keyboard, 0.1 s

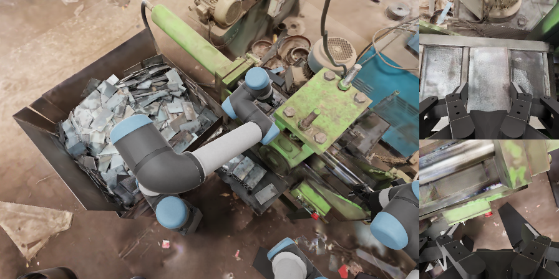R 536 849 69, -1 100 -2, 37 -2 -93, 85. L 260 896 535, 37 90 22, 69 -11 -71, 59. Camera 1153, -1 93 36, 100 1 0

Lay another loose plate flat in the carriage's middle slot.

L> f1 x10
